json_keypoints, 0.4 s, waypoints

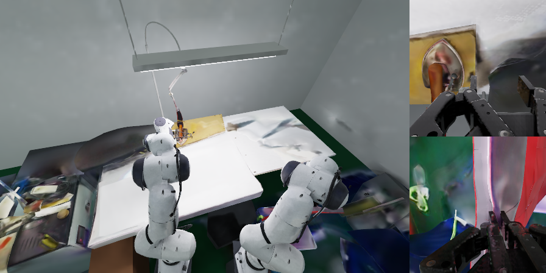R 301 -676 830, -40 -7 -91, 91 9 -41, 9. L 713 391 970, 42 14 -90, -30 95 0, 55. Camera -110 62 1908, 67 2 -74, 4 -100 2
{"right": {"points": [349.3, -667.5, 939.5, 287.7, -677.4, 835.9, 314.3, -674.9, 824.0]}, "left": {"points": [663.3, 374.5, 1078.2, 701.8, 426.8, 970.4, 724.5, 354.8, 970.0]}}

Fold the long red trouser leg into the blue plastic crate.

{"right": {"points": [262.8, -675.6, 893.9, 213.4, -684.3, 784.4, 232.2, -682.4, 777.6]}, "left": {"points": [663.5, 374.4, 1078.2, 701.8, 426.6, 970.5, 724.5, 354.9, 970.0]}}
